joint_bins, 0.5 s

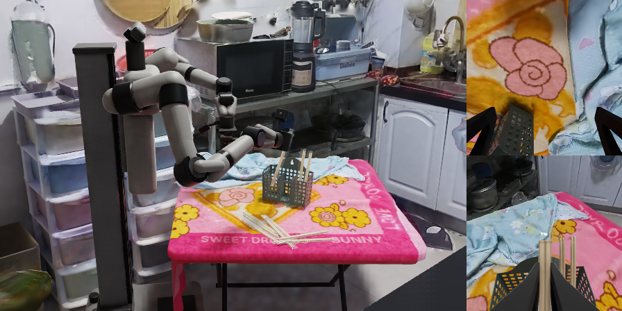R joints -14 33 -34 -123 32 31 -6, 504 41 258, 61 73 -32, 76 -65 -3, 9. L joints -27 79 -37 -137 -37 -44 -76, 303 180 189, -1 1 -100, -1 100 1, 89. Camera 37 -1744 871, 14 93 -34, 99 -15 0

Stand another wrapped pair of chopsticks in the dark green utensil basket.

147 99 113 142 92 62 123 0 128 128 128 128 128 128 128 252
